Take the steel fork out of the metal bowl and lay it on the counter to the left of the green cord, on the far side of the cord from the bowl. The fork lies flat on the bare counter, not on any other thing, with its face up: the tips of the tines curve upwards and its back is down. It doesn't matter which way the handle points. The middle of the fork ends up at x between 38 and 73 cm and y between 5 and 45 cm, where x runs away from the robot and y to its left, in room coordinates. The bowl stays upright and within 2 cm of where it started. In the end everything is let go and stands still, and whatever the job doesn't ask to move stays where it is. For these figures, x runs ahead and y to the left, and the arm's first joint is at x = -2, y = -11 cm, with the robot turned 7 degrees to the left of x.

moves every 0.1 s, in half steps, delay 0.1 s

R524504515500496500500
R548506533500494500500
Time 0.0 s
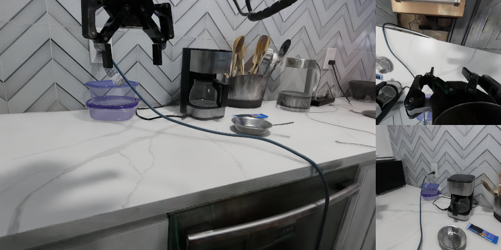C518 R481510354506600500421505440083e573433282

R582510556499488502493
R606510571501484503493
R629510584502482505489
R643510587503480503495
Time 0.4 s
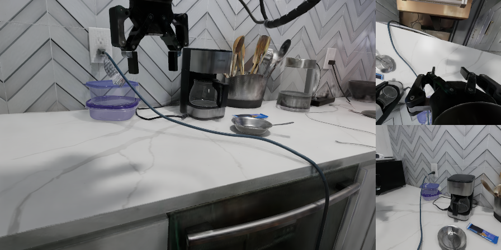C518 R493513364506600498424503435075e575433282

R650512590505478504491
R652514590505476504495
R650516590505474504489
R648516589503474503495
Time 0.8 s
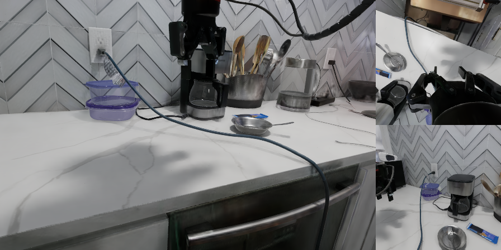C518 R515515379504600498431501428065e579433280

R646516588504474501490
R646518590504476501495
R642522593504476501490
R641526597504476501494
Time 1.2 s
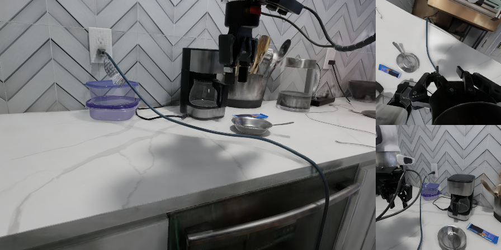C518 R538518392502600499439500421054e582433282

R640534601502474501490
R639536603502474501495
R638540606501474498500
R634544609501476498500
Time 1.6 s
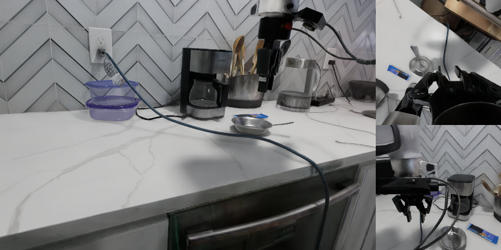C518 R560523405500600499448500415045e582433289

R623548605500478500500
R610552600500480500500
R590552586501486503500
R574552576501492503500
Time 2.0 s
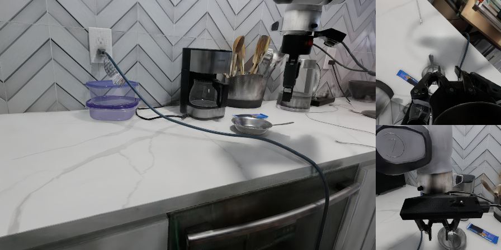C518 R579532417501600499456500410045e580434300

R554544563
R540536553
R521520540
R510508529
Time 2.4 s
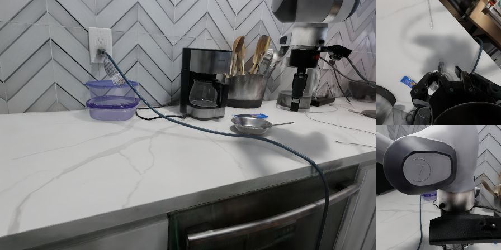C518 R586539423501600498457499410045e578436308

R503498520
R502494518
R501492515
R501494513
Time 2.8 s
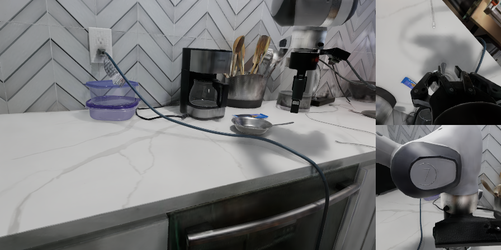C518 R586539424501600498457499410045e577437310

R502496511
R504498508
R502500505
hold
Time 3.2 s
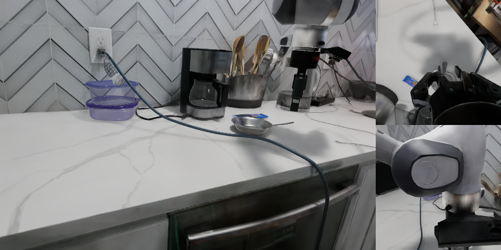C518 R587538426500600500458500409045e577437310

hold
hold
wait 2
R494522504
R490546509
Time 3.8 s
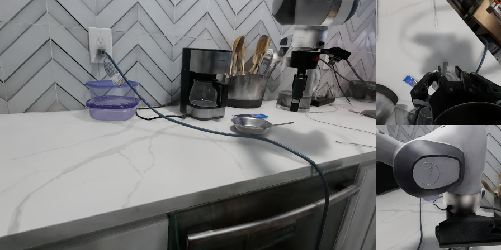C518 R587539426500600500458500409045e577438311

R491566507
R493578502
R492570497
R494554493
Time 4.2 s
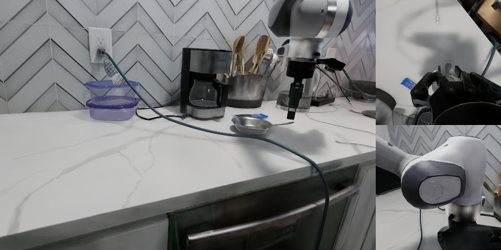C518 R586548428500600500458500409045e576439315

R494530493
R493514491
R493504491
R493500491
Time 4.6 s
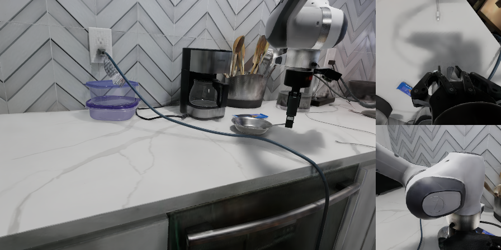C518 R586552428501600499458500409045e575440317

R493500489
R493500489
R493500489
R495498490
R496496492
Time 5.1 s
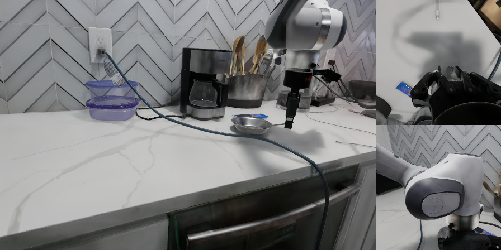C518 R586553428500600499458500409045e575440317

R500494494
R501496496
hold
hold
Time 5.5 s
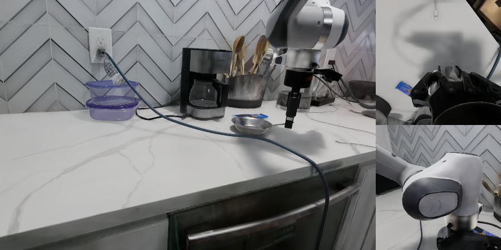C518 R586552427500600500458500409045e575440316

hold
hold
hold
R501500503501500498460
R501500503501500498460
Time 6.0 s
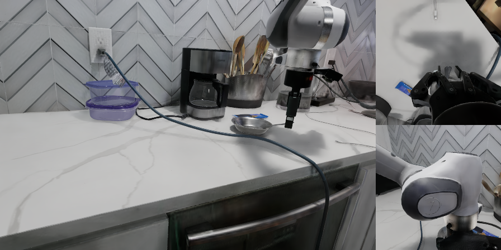C518 R586552427500600500458500409042e575439316

R501500503499500497460
R502500501498500499467
R502500501498500499476
R502500501498500499479
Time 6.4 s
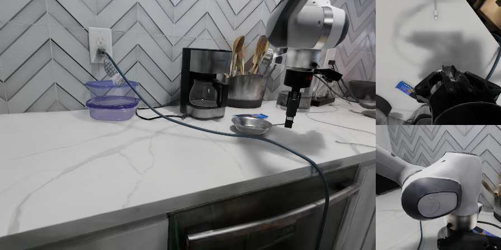C518 R585552427500600500458500409021e575439316

R502470501498500499479
R502442501498500499479
R502400501
R503370497
R504392495
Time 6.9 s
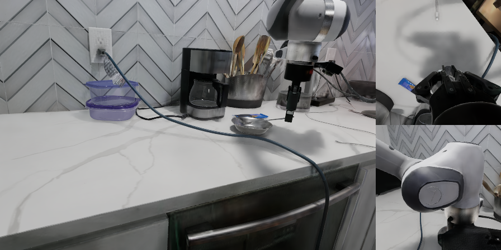C518 R585543428499600500459500409021e576439314

R507430492
R507470492
R507494492498504495490
R507500494496504494490
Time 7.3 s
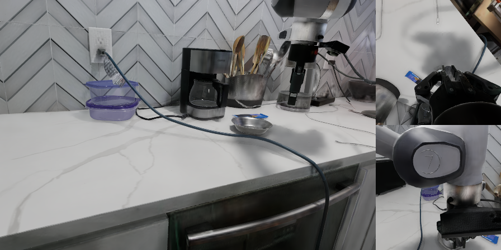C518 R585534428498600501459500409021e577437310

R507500494497502497490
R501500496
hold
hold
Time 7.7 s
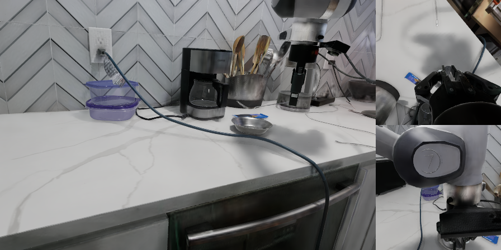C518 R586534427499600500459500409021e577437310

hold
hold
hold
R476496491501500503490
R451496478502500505490
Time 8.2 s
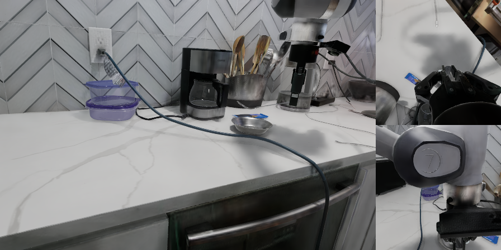C518 R585534427500600500458500409021e577437309

R421496460505500510490
R401494444507500515490
R383494429511500521490
R371492422514502525490
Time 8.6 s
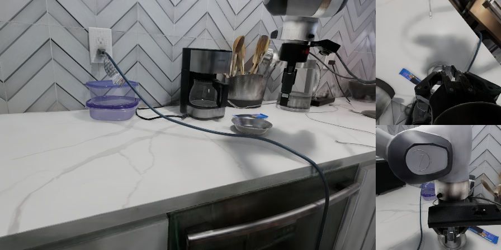C518 R575534424497600500459499409021e577436306

R357492413515502529490
R349494406516502532490
R344494402516502527490
R345494400513502522490
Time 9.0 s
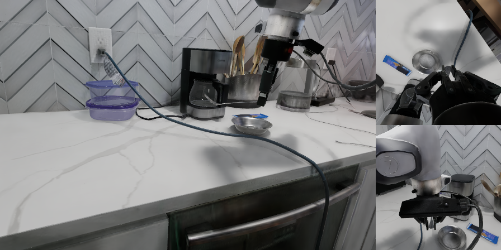C518 R554533413487599504459499409021e579434295

R345494400509502516490
R346496403508504514490
R349500408507504511490
R350506410505504510490
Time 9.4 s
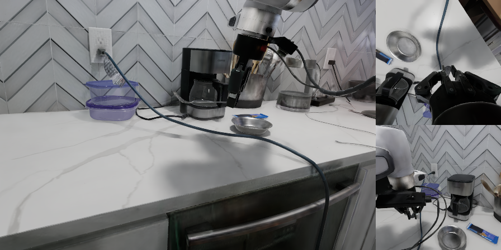C518 R527532398483598508459500409021e580433286

R353520414504504508490
R356530417504504508490
R366548423502504507490
R374562430502502507490
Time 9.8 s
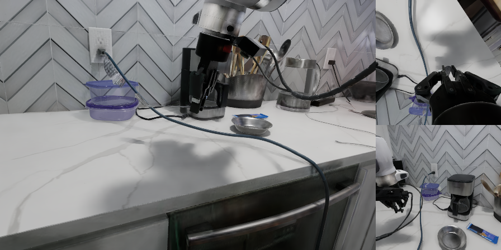C518 R507534386482598509459501409021e579433283

R392578445501502509490
R407588457499504508490
R428590469500504506490
R443588477500504506490
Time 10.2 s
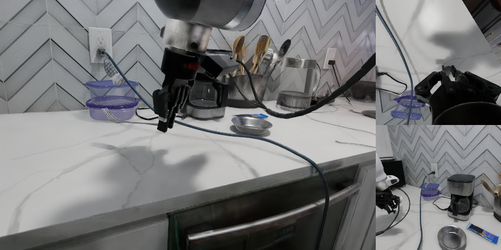C518 R491544377481598509460501408021e574433286

R457578484500504506490
R468570488500504506490
R477554492500504506490
R485542494500504504490
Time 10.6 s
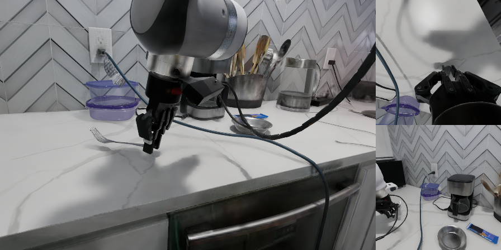C518 R484556374481598509459500409021e568434293

R489526496500504504490
R494514498502502505490
R496506500502502505490
R498506499
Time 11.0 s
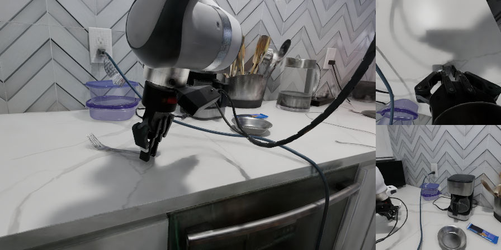C518 R483559373481598509459500409021e566435295

R498506499
R498506499
R499506497
R499504497
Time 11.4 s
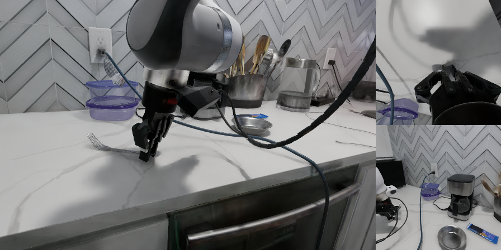C518 R483559374480597510458501409021e566435295

hold
hold
R503500499500500500523
R503498499500498500523
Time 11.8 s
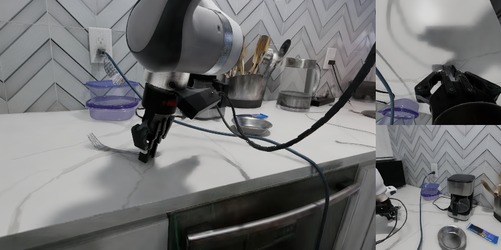C518 R483560373479597510458500409021e566435295

R503496499500498500523
R502494501500498500515
R507464498500498500506
R511436498
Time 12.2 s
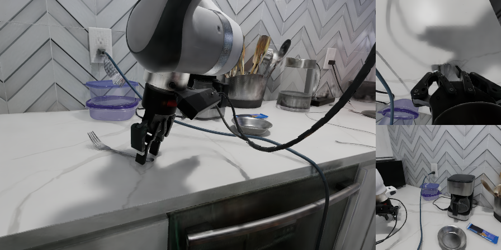C518 R483560373479597510458500409044e566434294

R517394494
R523362489
R521386489
R519422490
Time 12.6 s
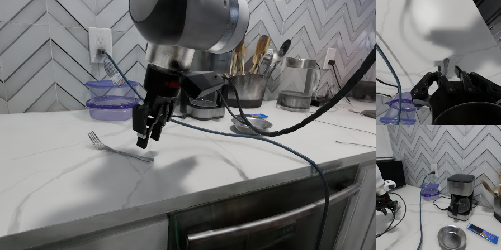C518 R484545373478597510458500409044e571433289

R516464491
R513490494
R511500498
R510500497
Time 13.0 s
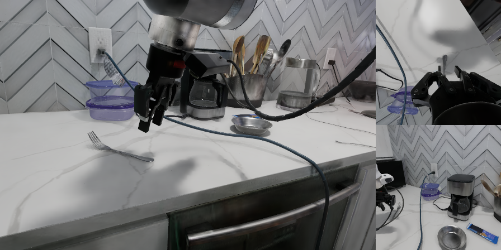C518 R485541372478597510458500409044e574433284

R509498499
R506496502
R503494503
R502494505
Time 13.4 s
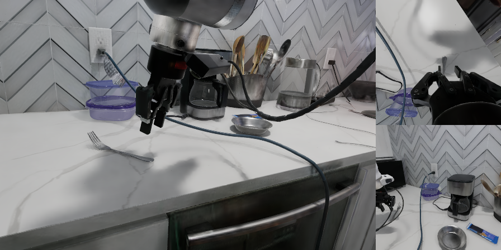C518 R486542372479597509458499409044e574433284

R500494504
R503496503
R503496503
hold
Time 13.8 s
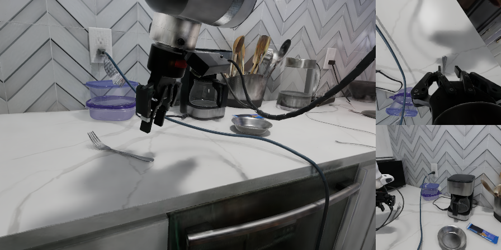C518 R486541372479597509458499409044e575433284

hold
hold
hold
hold
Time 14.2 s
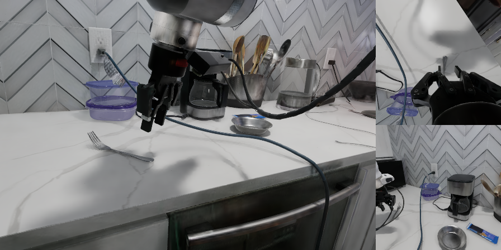C518 R486541372479597509458500409044e575433284

hold
hold
hold
hold
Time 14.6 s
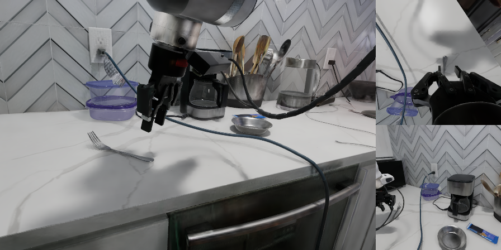C518 R486541372479597509459500409044e575433284

hold
hold
hold
hold
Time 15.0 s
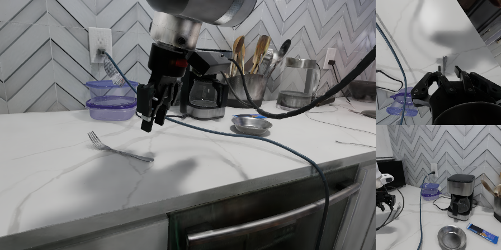C518 R486541372479597509459500409044e575433284

hold
hold
hold
hold
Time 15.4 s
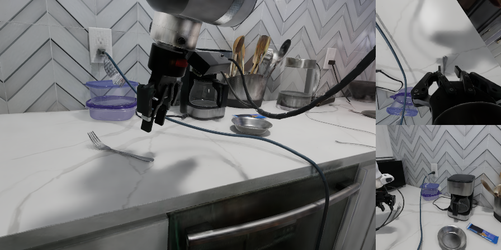C518 R486541372479597509459500409044e575433284

done
